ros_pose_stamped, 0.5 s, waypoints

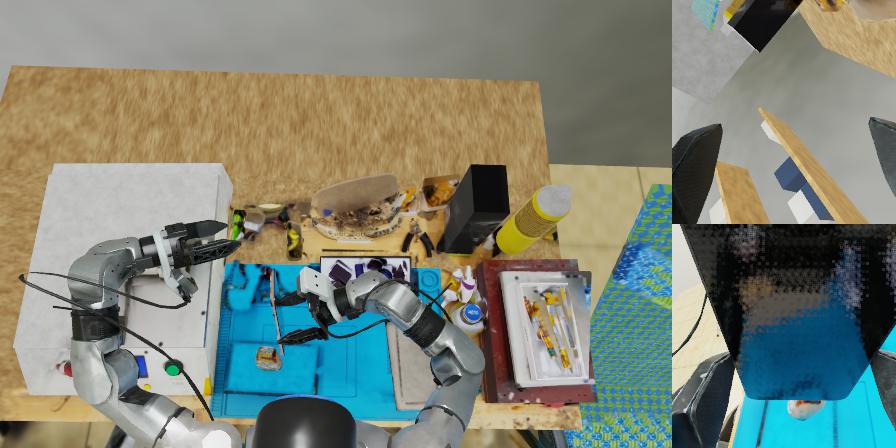R 216 72 145, -27 91 -30, 88 11 -46, 73. L 334 157 271, 36 -89 -28, 61 45 -66, 82. Camera 78 -22 1034, 34 1 -94, 3 -100 0
right_pose: {position: {x: 0.2164, y: 0.0722, z: 0.1455}, orientation: {x: -0.627, y: -0.506, z: -0.225, w: 0.548}}
right_gripper: {position: 0.0726}
left_pose: {position: {x: 0.3339, y: 0.1567, z: 0.2713}, orientation: {x: 0.173, y: 0.780, z: -0.497, w: 0.339}}
left_gripper: {position: 0.0815}

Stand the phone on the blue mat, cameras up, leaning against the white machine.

right_pose: {position: {x: 0.2386, y: 0.1413, z: 0.0882}, orientation: {x: -0.630, y: -0.616, z: -0.300, w: 0.366}}
right_gripper: {position: 0.0314}
left_pose: {position: {x: 0.3341, y: 0.1603, z: 0.2698}, orientation: {x: 0.165, y: 0.782, z: -0.496, w: 0.340}}
left_gripper: {position: 0.0822}
